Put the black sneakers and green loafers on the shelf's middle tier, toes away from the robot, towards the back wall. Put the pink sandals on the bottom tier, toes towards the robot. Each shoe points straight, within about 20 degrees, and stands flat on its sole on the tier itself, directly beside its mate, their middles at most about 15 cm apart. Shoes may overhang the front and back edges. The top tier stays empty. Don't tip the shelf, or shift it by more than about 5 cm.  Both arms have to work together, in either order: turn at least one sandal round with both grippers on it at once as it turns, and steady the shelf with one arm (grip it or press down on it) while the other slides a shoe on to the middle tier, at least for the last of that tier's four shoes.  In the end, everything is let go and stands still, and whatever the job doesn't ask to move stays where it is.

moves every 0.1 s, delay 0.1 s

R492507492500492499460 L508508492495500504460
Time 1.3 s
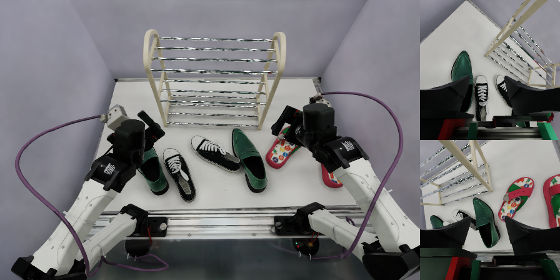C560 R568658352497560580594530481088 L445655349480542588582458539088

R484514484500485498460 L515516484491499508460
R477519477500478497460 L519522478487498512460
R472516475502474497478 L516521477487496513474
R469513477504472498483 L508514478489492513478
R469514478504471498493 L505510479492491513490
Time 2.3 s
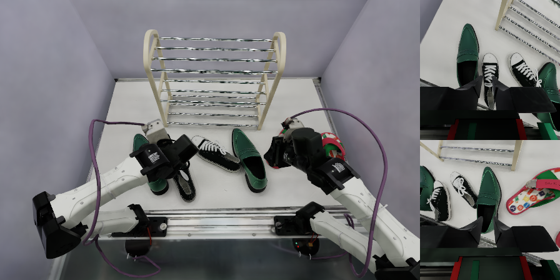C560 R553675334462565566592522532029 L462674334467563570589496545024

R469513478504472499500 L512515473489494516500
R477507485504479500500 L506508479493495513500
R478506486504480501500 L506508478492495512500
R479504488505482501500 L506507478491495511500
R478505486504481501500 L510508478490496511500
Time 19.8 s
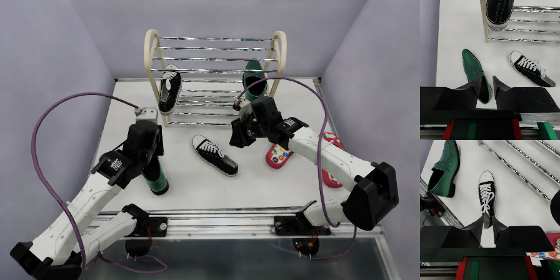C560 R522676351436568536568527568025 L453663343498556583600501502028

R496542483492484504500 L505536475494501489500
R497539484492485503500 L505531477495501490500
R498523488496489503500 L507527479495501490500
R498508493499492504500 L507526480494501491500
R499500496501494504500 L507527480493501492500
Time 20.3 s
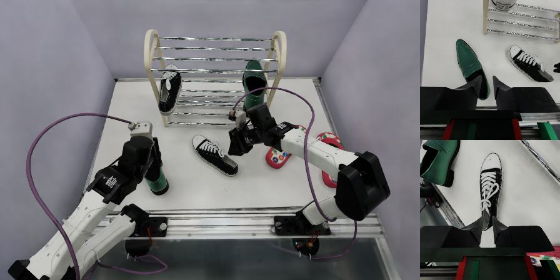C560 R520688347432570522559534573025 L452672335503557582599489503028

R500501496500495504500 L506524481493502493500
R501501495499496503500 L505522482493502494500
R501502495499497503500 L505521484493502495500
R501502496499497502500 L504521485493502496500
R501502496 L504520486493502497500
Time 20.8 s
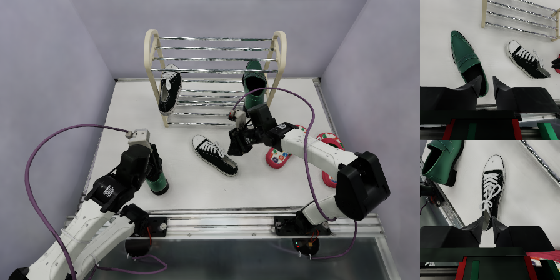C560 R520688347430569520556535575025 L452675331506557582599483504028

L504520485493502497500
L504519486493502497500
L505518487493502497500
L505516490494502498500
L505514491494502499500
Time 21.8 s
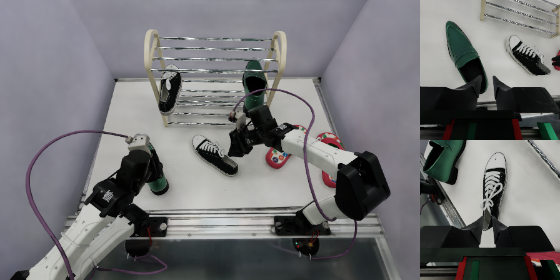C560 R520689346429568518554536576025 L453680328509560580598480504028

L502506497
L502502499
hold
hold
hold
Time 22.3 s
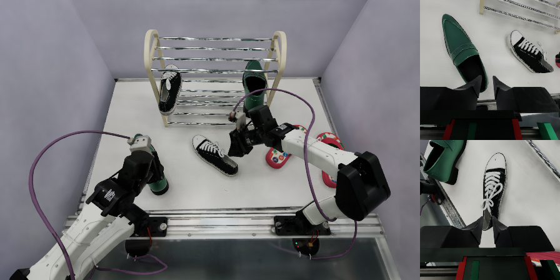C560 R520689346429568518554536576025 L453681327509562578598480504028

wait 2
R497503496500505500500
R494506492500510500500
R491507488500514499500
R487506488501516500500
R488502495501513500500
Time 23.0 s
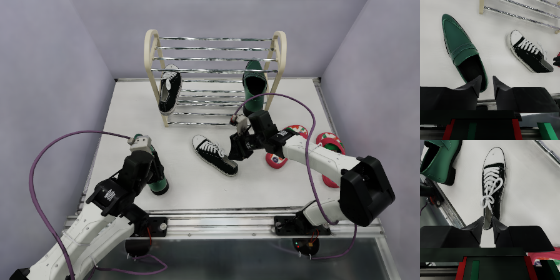C560 R520691342431569523560536572025 L453681327509562578598480504028

R493500502501510501500
R494505505501507501500
R493512501501504500500
R492520497
R491522497
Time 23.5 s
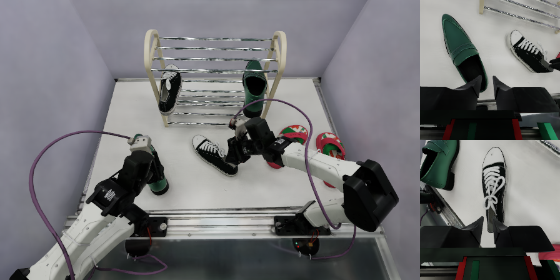C560 R518693341433568530566535567025 L453681327509562578598480504028

R489524497
R489526497
R491519499
R494514499
R497512500499502498476
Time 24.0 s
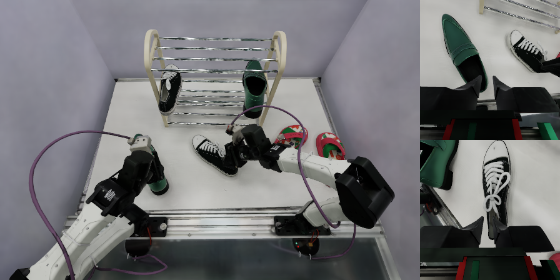C560 R516698339432566530565536568024 L453681327509562578598480504028

R498512499498501498476
R498511498498501498485
R497510498498501498495
R498510498498501498495
R497509498498500498495
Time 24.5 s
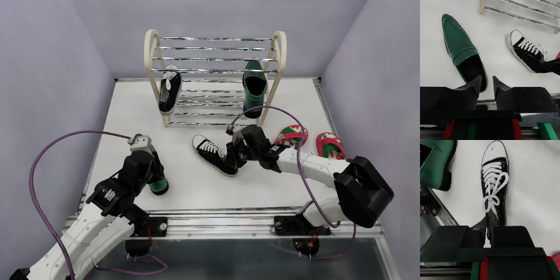C560 R516699340433567531566535567006 L453681327509562578598480504028

R497509498
R497509497
R497499497
R497489498
R489474497500507500495
R482459496502515502495
R474442495504522505495
R468426496506526508495
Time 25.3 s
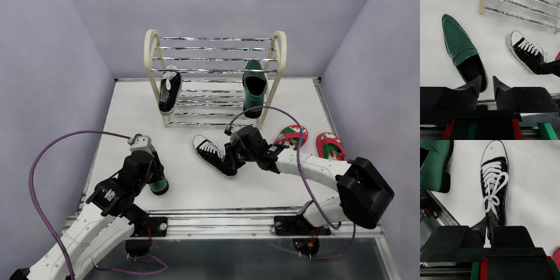C560 R514697337438570534572533561006 L453681327509562578598480504028

R473430507508522510495
R471421514510525512495
R471419514510528512495
R479432513509524510495
R472428510509524511495
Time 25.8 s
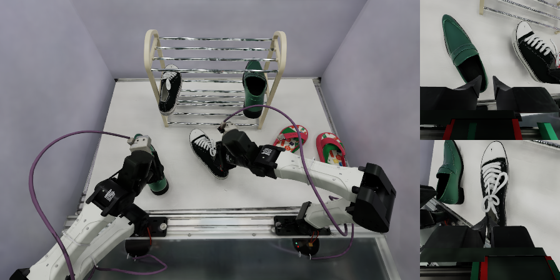C560 R504681333446568549583533545006 L453681327509562578598480504028

R472431511508527511495
R471428515508532510495
R468421517510534512495
R472422519511534514495
R478427523511536513495
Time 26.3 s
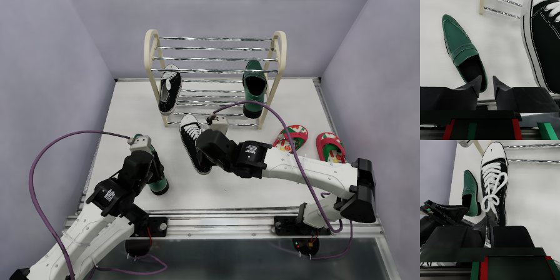C560 R490661331455562565589538526006 L453681327509562578598480504028

R492446523510529510495
R504463519509521506495
R514476514507514504495
R514477512507510503495
R510474511507508504495
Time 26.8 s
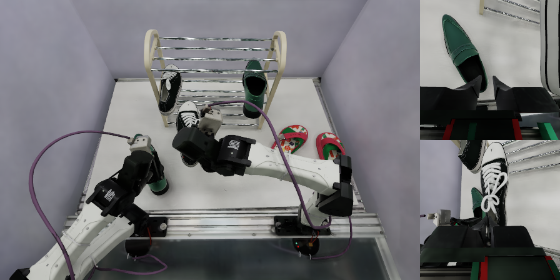C560 R484652334467557575590542508006 L453681327509562578598480504028

R508473511507507505495
R507474510507506505495
R505476509506505505495
R504480506505504504495
R503483503503502504495
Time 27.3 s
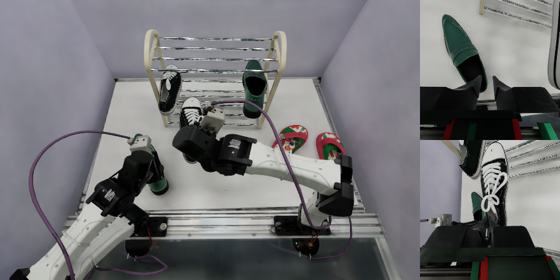C560 R485649336470553579590542505006 L453681327509562578598480504028

R502488501502501503495
R501493500
R499498500
R498501500
R497503499
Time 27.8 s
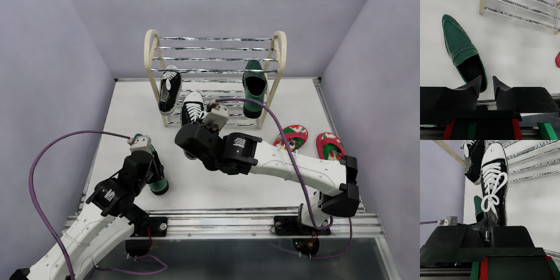C560 R487645337471550581589545505006 L453681327509562578598480504028

R497503499
R497503499
R497503499
R498503499
R498503499
R498503499
R498503499
R499500508501499498495
R500496518503499498495
R500494531503497498495
R500494543503496498495
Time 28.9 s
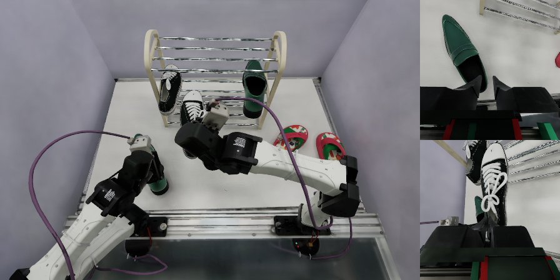C560 R486643339470548582589545506006 L453681327509562578598480504028

R499498536501496498495
R497501536501495497495
R494503534499493497495
R493504528499493498495
R494503535499494499495
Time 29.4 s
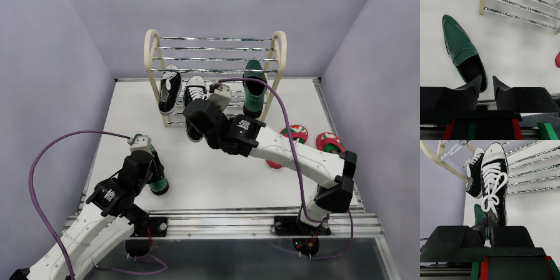C560 R489641354470547583589544507006 L453681327509562578598480504028

R496504538500495499495
R494502533500494500495
R494504537500495500495
R495507539499495499495
R493505533499495500495
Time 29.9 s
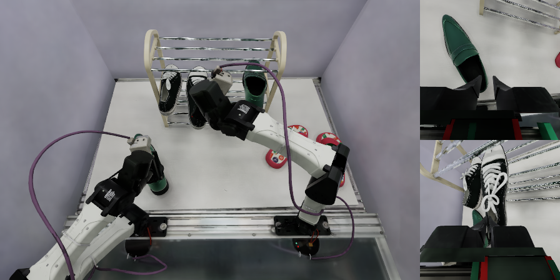C560 R490642368471548583590543506006 L453681327509562578598480504028

R494507533499495500495
R495509530498495499495
R492504534500496501495
R492502539501497502495
R495505530501498502495
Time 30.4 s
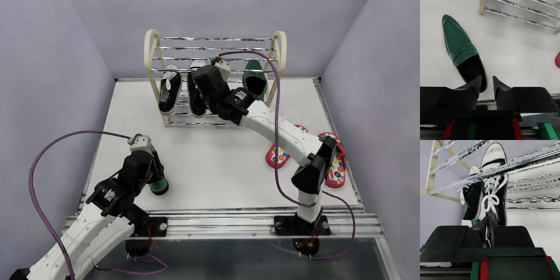C560 R490643381472548583590544505006 L453681327509562578598480504028

R496507520501499503495
R497512507500498501495
R496516501499497500495
R496517500498496499495
R497513499498496500495
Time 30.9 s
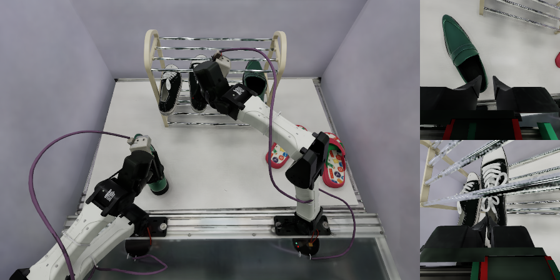C560 R491646386473548584590543504006 L453681327509562578598480504028

R496504499500497501514
R494503499500497501510
R495503499499497501508
R499511496497497498500
R506505492496497496500
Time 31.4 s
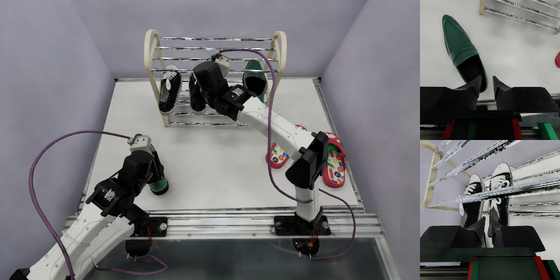C560 R489645387472544585588546505015 L453681327509562578598480504028

R511496488496497496500
R517487480495496496500
R522479473495496496500
R520486475495497495500
R514498480494497495500
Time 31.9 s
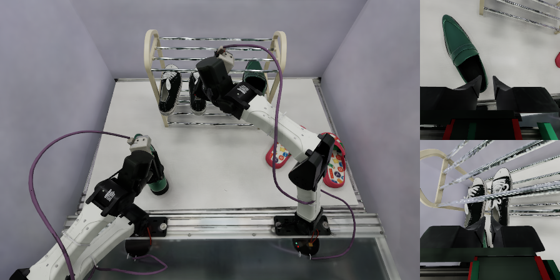C560 R493635384471542586587549506015 L453681327509562578598480504028

R508513487493497493500
R505527491491497492500
R504529491491497491500
R502528492492496492500
R501525492493496493500
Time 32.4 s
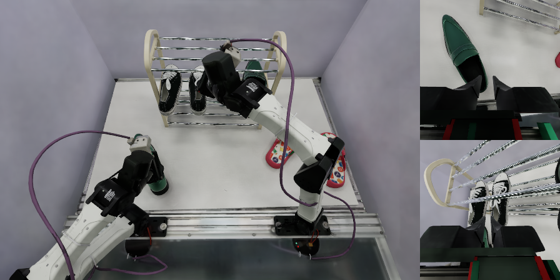C560 R495633382471542586588548506015 L453681327509562578598480504028

R500522494494497494500
R499519495495497495500
R499515497496498497500
R499512499497498498500
R498508500
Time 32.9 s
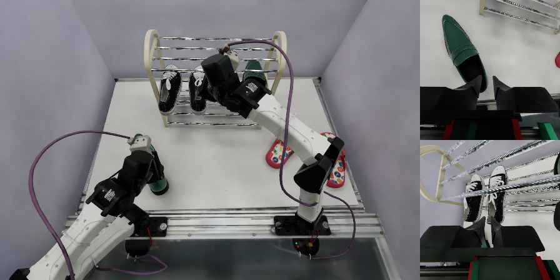C560 R495636381471548583589545506015 L453681327509562578598480504028

R498503501
R498501502
R499500502
R499500503
R499499502
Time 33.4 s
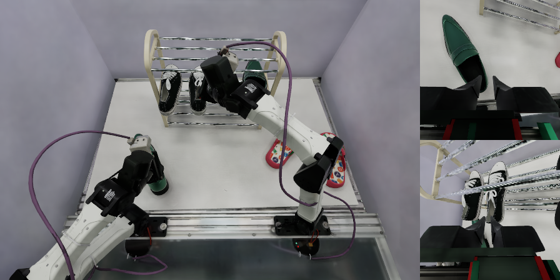C560 R495638380470549582590544506015 L453681327509562578598480504028

R500498502
R500496501
R500495501
R500495501
R500495501
R510487494503502497540 L501507500
R520478487505503492540 L503515499500499500500
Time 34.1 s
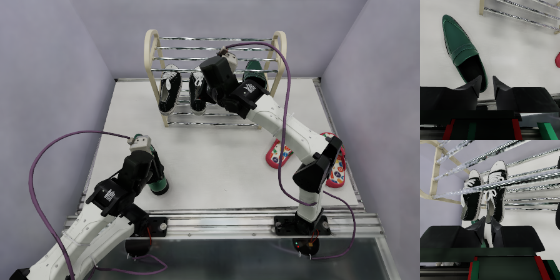C560 R495639380470550582590543506026 L453681327509562578598480504028

R525474483505504490529 L503518499
R539469483506504488500 L502524499
R548466482506503487500 L498525499498497501500
R557466482505502485500 L498524500499497501500
R551472485504502487500 L498521500
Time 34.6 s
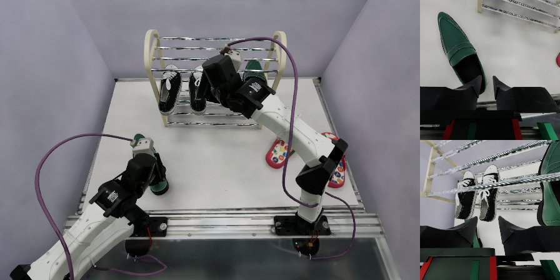C560 R502635377477550584594532506055 L454685327510561579598480504028

R551478489503502488500 L498522499
R553481494503502489500 L498523499
R555481495502502490500 L498525499
R557480495503502490500 L498525499
R555479495503501491500 L498525499
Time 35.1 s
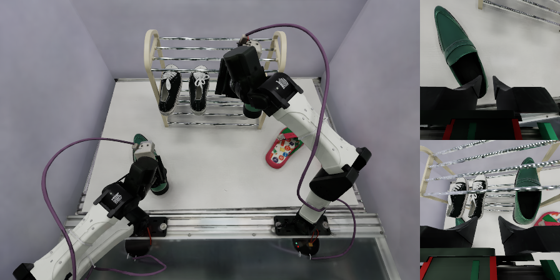C560 R518626376484548586598521507055 L454690327509561579598480504028

R553482495502500491500 L498525499
R551484498502499491500 L498521499
R550485501502499491500 L498516499
R548485502503499491500 L498512499
R534489499502498493500 L497513498
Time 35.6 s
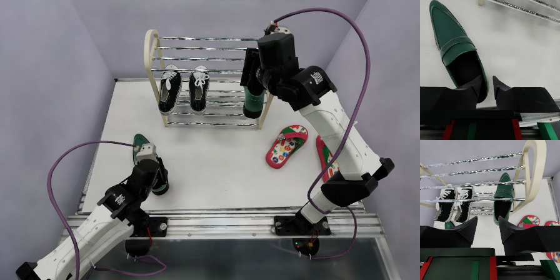C560 R537618378490545589599512504055 L455693328509560580598479504028

R533488501503499494500 L497514497497499501500
R533487503504499493500 L497512497497499501500
R541484508505501493500 L498509497
R534485507505501494500 L498508496
R531485512507502494500 L498508496497500501473
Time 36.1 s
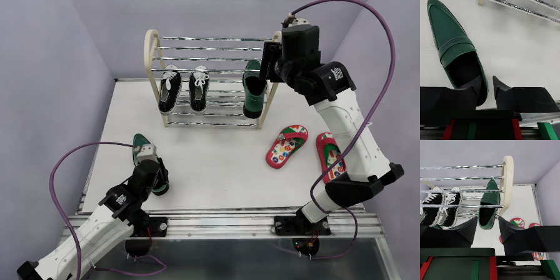C560 R553615383498543590600502501055 L455694328509559580598479504028

R528486518509502492500 L498507495497500501473
R523487518509502494500 L499506496497501501483
R515496522506502497500 L501505496497502500492
R505503524503500501500 L501505496497502500492
R502512529501501502500 L502494496497502500492
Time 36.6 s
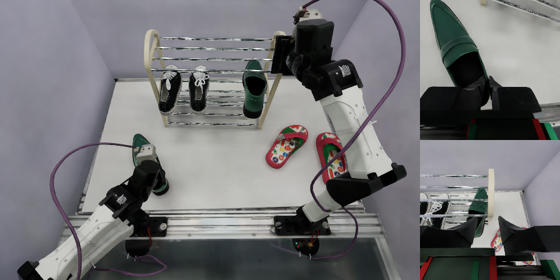C560 R560613388503538593600496498055 L454695328507559580598480506010

R504520533498502501500 L502484496497502500492
R503515524 L512474495495505500492
R501504513 L523464494494509499492
R500492504503500502500 L524462498497508498492
R500486500504499502500 L534459500501511495492
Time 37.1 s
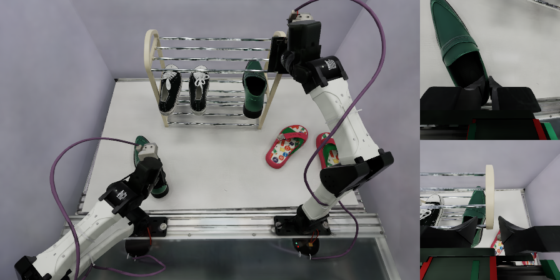C560 R561621397506542590600494496055 L457693324509569571599483503009

R500486500504499502500 L540457503504511494493
R500488500504499502500 L547453504505513493493
R501490500503500502500 L553451506507514493493
R502493500 L553450508509513492493
R502495499 L554450509511512492493
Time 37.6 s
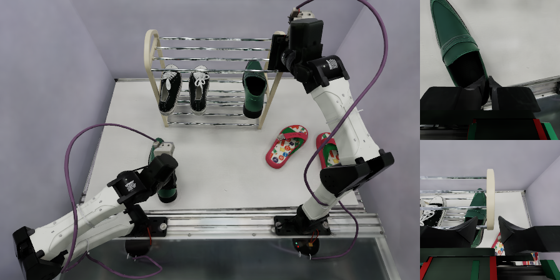C560 R561619397504540591600496497055 L471690319521576561598484486009

R501496499 L540454512512507491493
R500497498 L542453513513506491493
R500498498 L545452514514507490493
R500498498 L555448512514509490493
R500498498 L546450516515506489493
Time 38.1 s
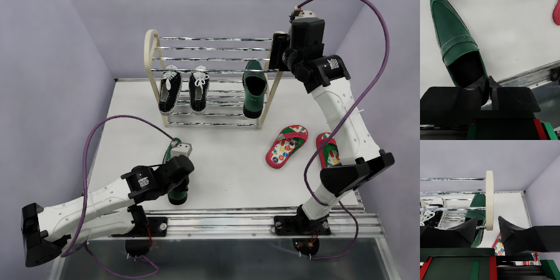C560 R561618398505540592600496497055 L482687316529578556595484473009

R500498498 L547447517516505488493
R500498498 L549445518517505488493
R500498498 L556442516517507489493
R500498499 L547445518517504489493
L534450520517501488493
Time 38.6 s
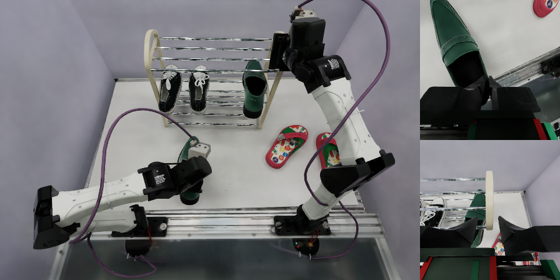C560 R561618397504539592600496497055 L497681313537577552590484460009

L533447521518500489493
L540442520519501490493
L539443519519501490493
L544440518519502490493
L530448519518500490493
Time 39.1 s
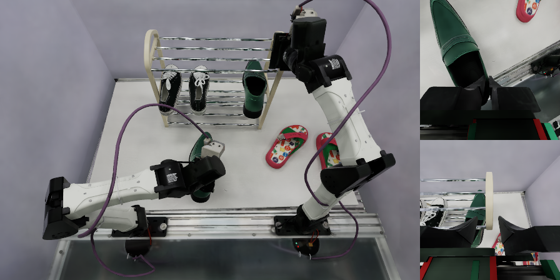C560 R561617397504539592600496497055 L506676313541574554588484455009

R500502500 L535441520519499491493
R500503500 L538435520521499491493
R500503500 L533438520520498491493
R500503500 L533436520521498490493
R500502500 L522445519519497491493
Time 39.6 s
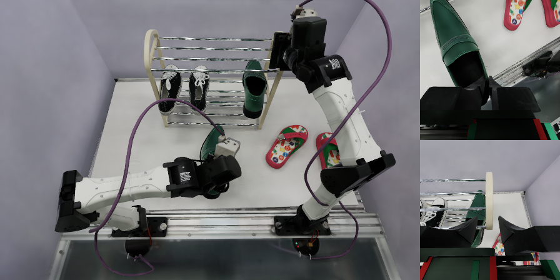C560 R561617397504539592600497497055 L515669314543570557586487452009

R500502500 L522442521519496492493
R500502500 L522440520519495492493
R500502500 L521439520519495492493
R500502500 L518441519519494492493
R500502500 L513446519518494493493
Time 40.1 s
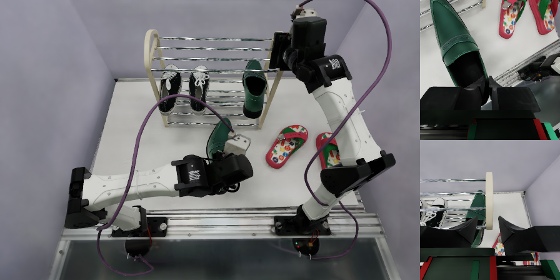C560 R561617397504539592600497497055 L522662315543566562586490451009

R500502500 L510449518517494493493
R500502500 L509450518516494493493
R500502500 L509450517516495493493
R500502500 L510449517516495492493
R500502500 L510449516516495492493
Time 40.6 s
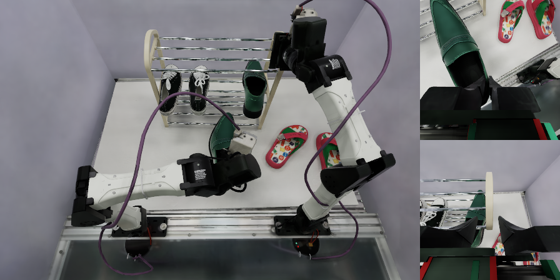C560 R561617397504539592600497497055 L524659316541564565587493452009

R500502500 L508452516515495492493
L506454515515495492493
L504457515514496492493
L503458515514496492493
L504458515514496492493
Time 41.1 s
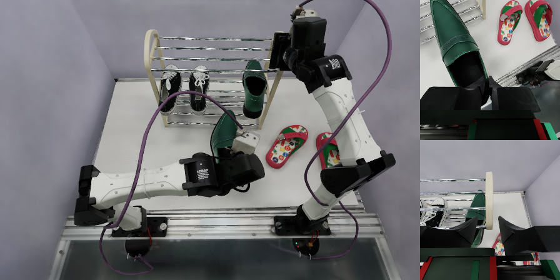C560 R561617397504539592600497497055 L525657316541563566587494452009

L504458515514496492493
L504459514513495492493
L503464513511495492493
L500475512508495494493
L497487509505496497493
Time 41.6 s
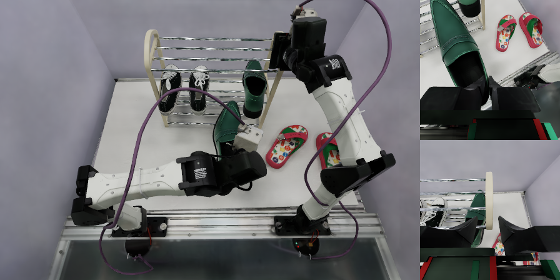C560 R561617397504539592600497497055 L527648319544554572587494452009

L495494505503497499493
L496496503
L497498501
hold
hold
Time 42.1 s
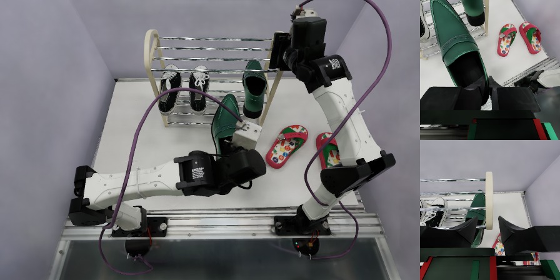C560 R561617397504539592600497497055 L526646320542551575589494454009

L500503499
L501504499
L501504499
L501504499
L500504499
L500504499
L500503499
R500500500500500500460 L501503499
R500500500500500500460 L501504499
R500500500500500500460 L500503499
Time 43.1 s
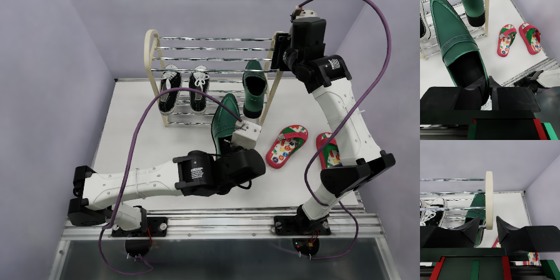C560 R562618397506539592600496495017 L526646320542551575589494454009

R497500500501499500483 L500503499
R497500500500498501484 L500503499
R498500500500499501484 L500503499
R499500501500499500484 L500503500
R498500500 L500503499
